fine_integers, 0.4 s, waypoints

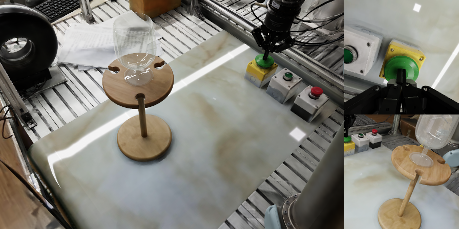R 478 -292 104, 0 0 -100, 94 33 0, 0. Camera 154 404 718, 44 -41 -80, -66 -75 2
47778,-29153,10423,-18154,-25636,68,0

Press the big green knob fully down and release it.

47646,-29303,10023,-18183,-25671,64,0
